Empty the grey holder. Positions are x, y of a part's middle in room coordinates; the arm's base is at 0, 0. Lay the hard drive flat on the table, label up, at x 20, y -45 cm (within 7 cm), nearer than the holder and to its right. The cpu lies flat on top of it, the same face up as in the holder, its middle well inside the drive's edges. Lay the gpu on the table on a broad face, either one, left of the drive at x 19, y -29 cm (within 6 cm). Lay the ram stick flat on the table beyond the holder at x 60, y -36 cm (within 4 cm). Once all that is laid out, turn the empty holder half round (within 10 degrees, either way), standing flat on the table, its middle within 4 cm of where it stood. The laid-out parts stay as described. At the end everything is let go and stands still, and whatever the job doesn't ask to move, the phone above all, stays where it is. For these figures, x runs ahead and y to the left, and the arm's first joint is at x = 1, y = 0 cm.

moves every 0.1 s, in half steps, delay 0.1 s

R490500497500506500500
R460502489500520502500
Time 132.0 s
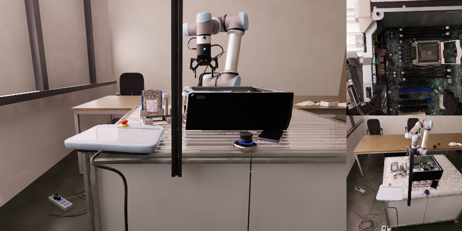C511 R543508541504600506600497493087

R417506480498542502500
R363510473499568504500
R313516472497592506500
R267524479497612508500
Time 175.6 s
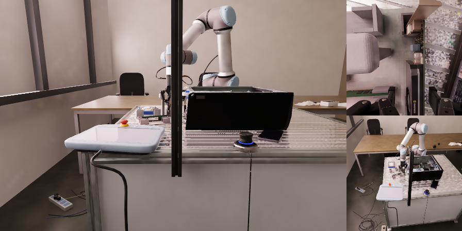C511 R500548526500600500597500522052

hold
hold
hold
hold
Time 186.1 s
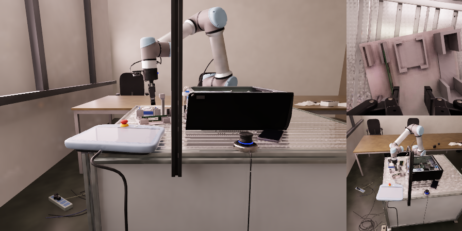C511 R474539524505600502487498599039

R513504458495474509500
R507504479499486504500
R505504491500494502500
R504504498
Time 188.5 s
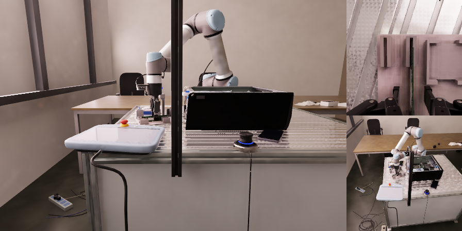C511 R476558517500600500472500596039

R498490498
R498490498
R498494498
hold
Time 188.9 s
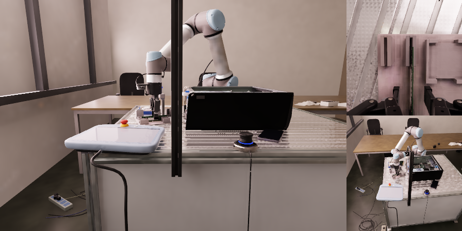C511 R477557517500600500472500596039

hold
hold
hold
R500502500500500500461
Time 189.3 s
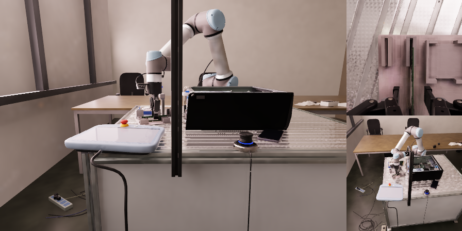C511 R476556517500600500472500596039

R500502500500500500461
R500502500500500500461
hold
R500502502500500500471
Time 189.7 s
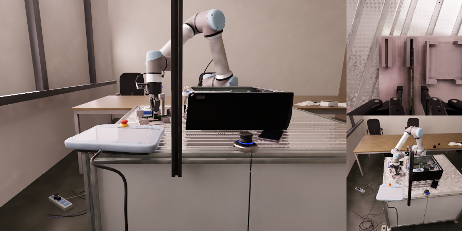C511 R476556517500600500472500596022

R500502502500500500485
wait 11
R502494502
R502488502
R502472502
R500456502
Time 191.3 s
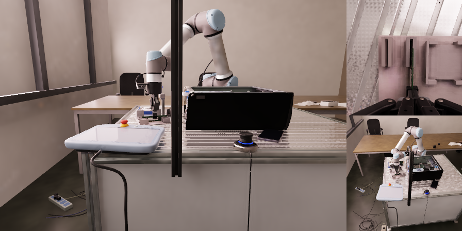C511 R476556517500600500472500596002

R498434498
R496416497
R483398478515500504498
R471386461531500508498
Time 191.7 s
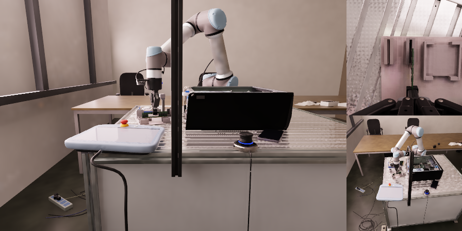C511 R476550517500600500472500596002

R473408463531500508498
R480434470525500507498
R490462483515500504498
R495480491508500503498
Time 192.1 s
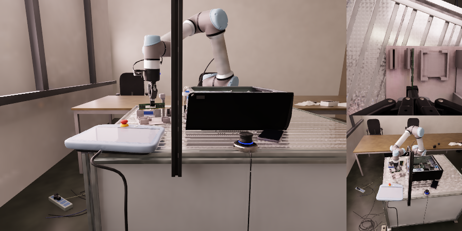C511 R473539513497599511472488595002

R498490496
R498494498
hold
hold
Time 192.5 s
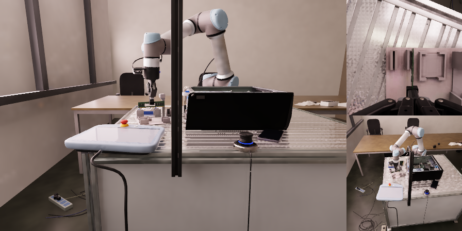C511 R473537512496599514473486595002

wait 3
R501510492504500499498
R504534469516502502498
R510566438533502504498
R519596409550502510498
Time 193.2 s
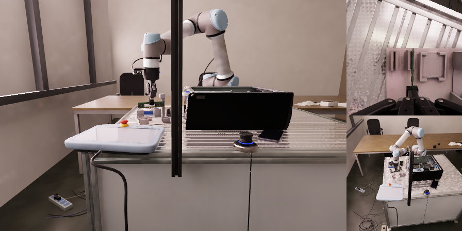C511 R473538511496599516473483595002

R530618391559500517498
R538622388559498521498
R538606406549496520498
R530574434534496514498
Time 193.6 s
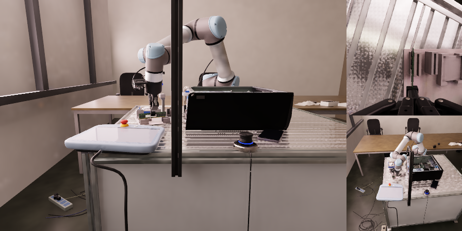C511 R476551499492592537475462589002

R519546461521498509498
R512524480511500505498
R505512491
R503506496
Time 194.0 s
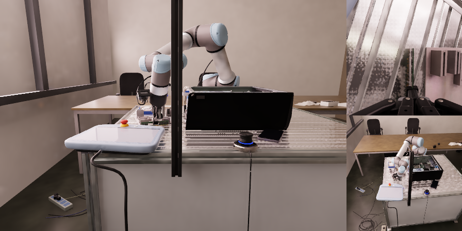C511 R478558493487587547476451584002

hold
hold
hold
hold
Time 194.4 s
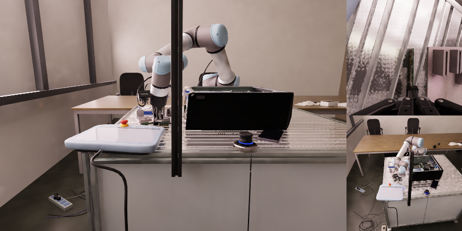C511 R479558493487587548476450583002

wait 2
R500498498500498500540
R501498494500498500540
R503494490500498500540
R504492483500500500540
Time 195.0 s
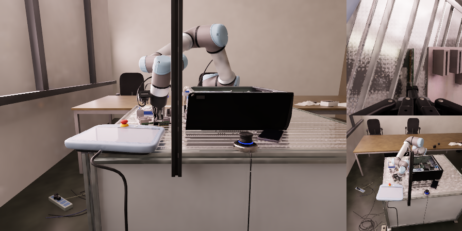C511 R479558492486587548476450583007

R505482479500500500535
R507472475500500500521
R506462481500500500507
R504454487500500500505
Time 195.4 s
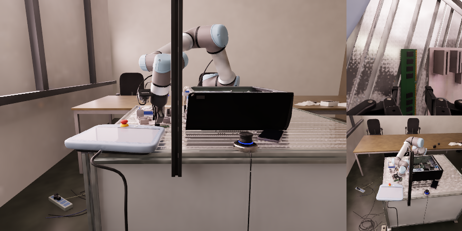C511 R479556490486587548476450583043

R505426511483500496500
R506396531468500490500
R507376554452500486500
R507370572443500483500
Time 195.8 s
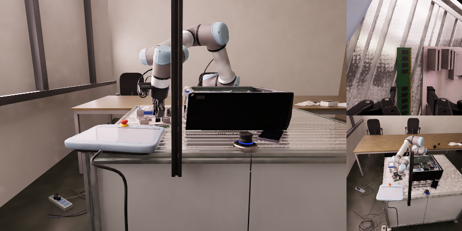C511 R480549491488589544475455586047

R510374581437500484500
R511380587435500482500
R509410569450500486500
R508438547465500492500
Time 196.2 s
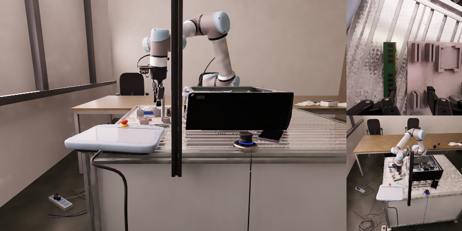C511 R481534500495598521473479594047

R506464528479500497500
R502482514490500499500
R501490506
R499494504
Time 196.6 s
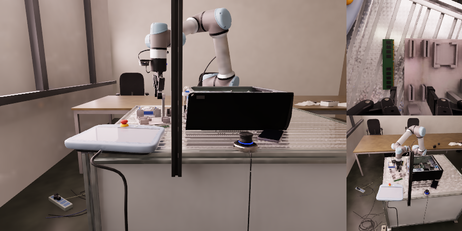C511 R482528504497600509472490596047

R500496502
hold
hold
hold
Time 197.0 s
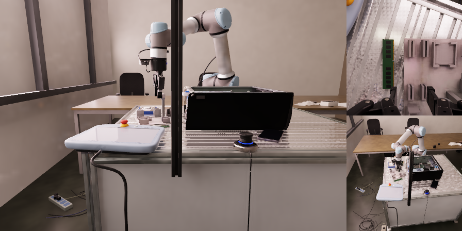C511 R482528504497600508472491596047

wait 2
R499496520500500498500
R495484573496500497500
R500474639491500495500
R511468696485500494500
R524472717483500496500
R530480690485500496500
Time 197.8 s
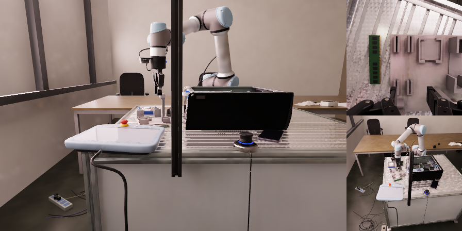C511 R482525518499600506472494596047

R527490636490500497500
R521496582494500499500
R512500543
R507500521
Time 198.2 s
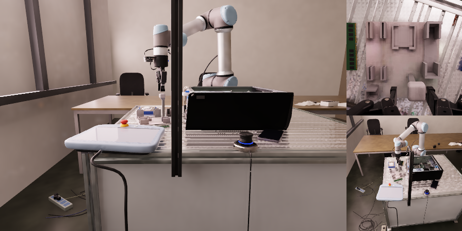C511 R485523537500600501472499596047

R503500510
R501500504
hold
hold
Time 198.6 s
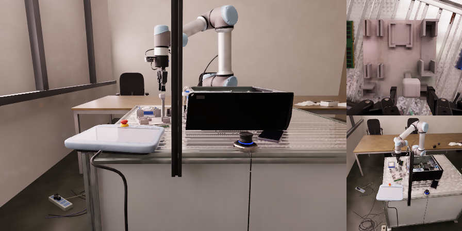C511 R485523538500600500472500596047

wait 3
R500524500
R500570500
R502594502500502500500
R504584501
R504560501
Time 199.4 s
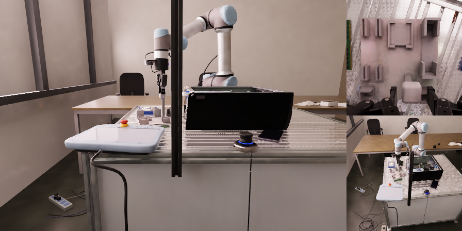C511 R485529539500600500472500596047

R504536501
R502518500
R502510500
hold
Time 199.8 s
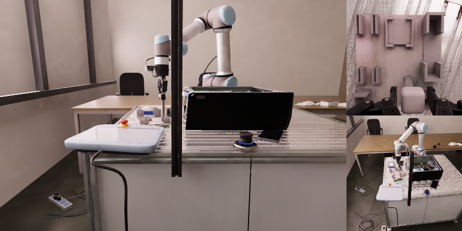C511 R485535539500600500473500596047

hold
R500494500
R500494500
R500494500
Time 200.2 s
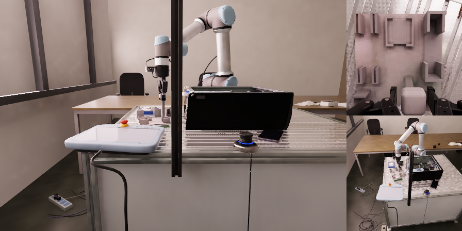C511 R486535539500600500473500596047

R498492500
R498494500
R498496500
hold
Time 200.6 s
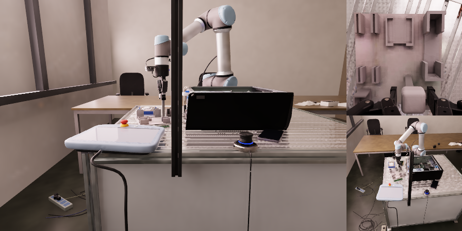C511 R486535539500600500473500596047

hold
hold
hold
R500502500500500500460
R500502500500500500460
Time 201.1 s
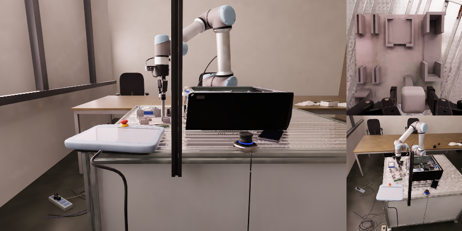C511 R485534539500600500473500596047

R500502500500500500460
hold
R498496500500500500463
R496490501500500500469
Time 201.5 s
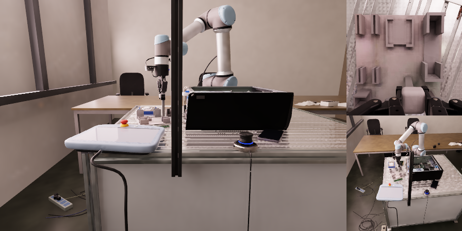C511 R485534539500600500473500596031

R492482501500500500469
R490474501500500500469
R490474497500506500490
R489478495500512500490
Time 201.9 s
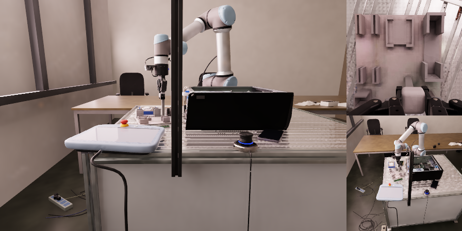C511 R485533539500600500473500596031

R493484491500524500490
R496490488500536500490
R502494484500548500490
R508498481500558500490
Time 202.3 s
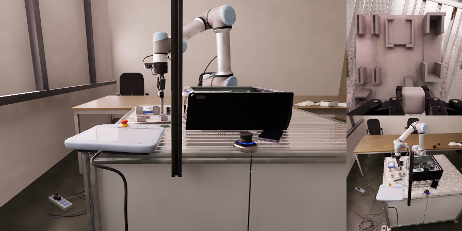C511 R484531538500600500481500598031

R511498476500564500490
R511498474500568500490
R511498472500570500490
R511498472500570500490
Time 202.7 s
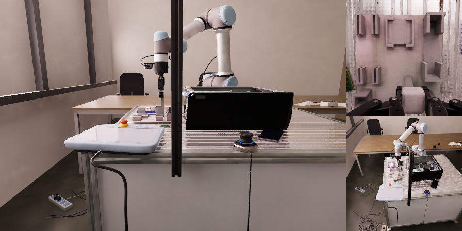C511 R485531536500600500507500600031

R508498471500570500490
R508498471500570500490
R504498469500570500490
R504498469500570500490
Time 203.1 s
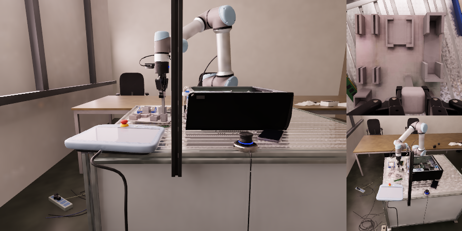C511 R486531532500600500536500593031

R500498470500572500490
R500498468500572500490
R496498468500572500490
R496498468500570500490
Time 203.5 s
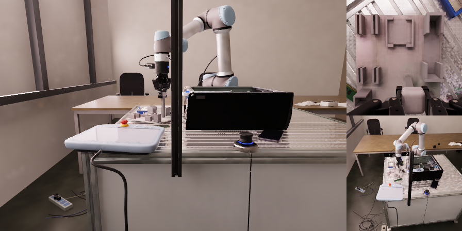C511 R486531529500600500561500579031

R492498469500570500490
R492498471500570500490
R488498471500570500490
R488500471500572500490
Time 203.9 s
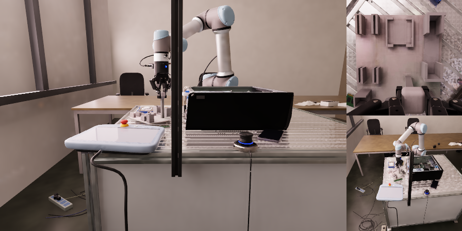C511 R485531525500600500582500558031

R486500472500572500490
R485500474500572500490
R483498474500570500490
R481498476502570500490
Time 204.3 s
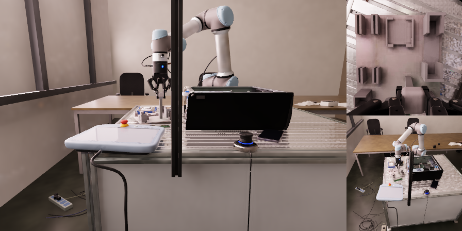C511 R484531522500600500595500531031

R479498478502570500490
R477498479502570500490
R477498481500572500490
R476498483500572500490
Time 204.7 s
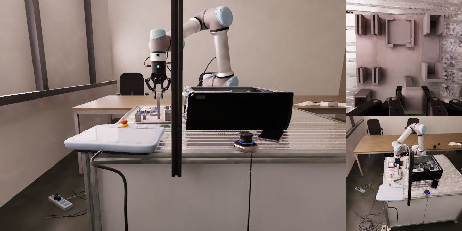C511 R481531520500600500600500502031

R476498485500572500490
R474498487500570500490
R474500489500570500490
R475500491500570500490
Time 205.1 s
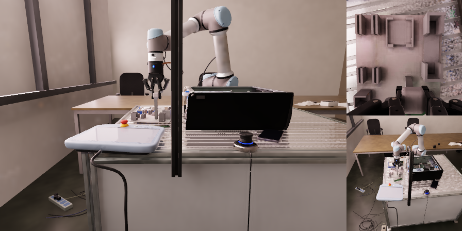C511 R478531518500600500596500473031

R477500493500572500490
R479500497500572500490
R480502499500572500490
R480504501500570500490
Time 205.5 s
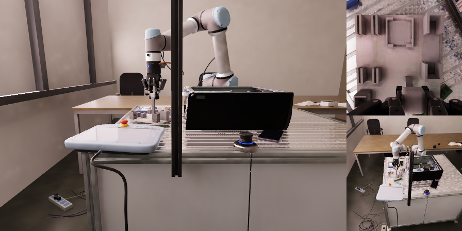C511 R476531517500600500584500446031

R486504500500554500490
R486504502500552500490
R488502504500548500490
R488502504500544500490
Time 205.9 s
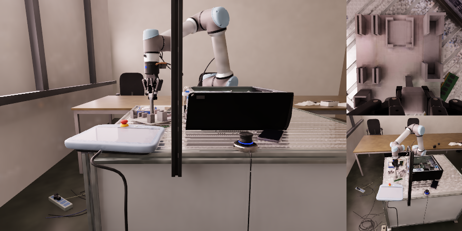C511 R474532517500600500568500426031

R488502504500544500490
R488502504500542500490
R491502505500540500490
R491502505500536500490
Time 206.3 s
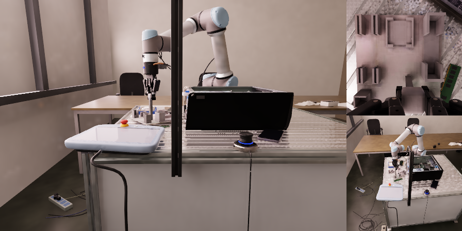C511 R472532518500600500553500415031

R493502505500530500490
R494504503500526500490
R494504503500522500490
R496506502500520500490
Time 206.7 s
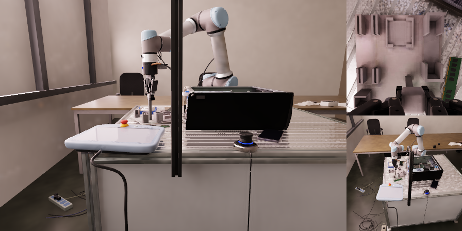C511 R471532519500600500541500409031

R496506502500520500490
R498506502500516500490
R498506502500516500490
R499506504500516500490
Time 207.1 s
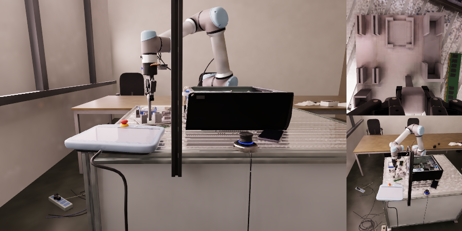C511 R471533519500600500534500406031

R497506504500516500490
R498506502500512500490
R498506502500508500490
R500506500
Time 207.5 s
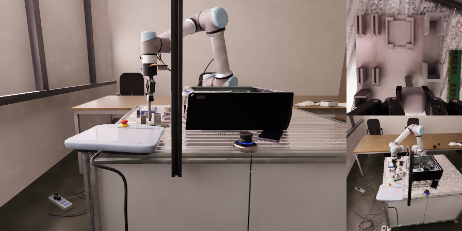C511 R471534520500600500528501404031

R500506500
R500504500
hold
hold
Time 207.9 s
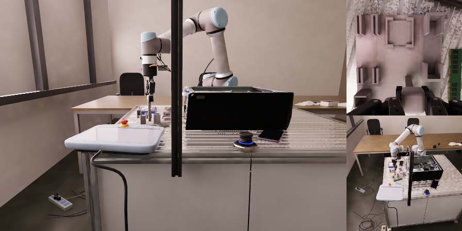C511 R470534520500600500527500404031

hold
R500502500500500500527
R500502500500500500527
R500494500500500500527
R500486500500500500527
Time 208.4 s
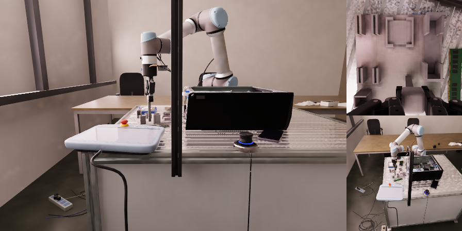C511 R470534520500600500527500404032

R500462500500500500526
R500438500500500500510
R500410498
R500392500
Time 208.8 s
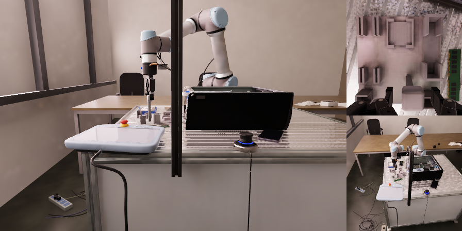C511 R471532520500600501527501404058

R500396500
R500408500
R500434500
R500456500
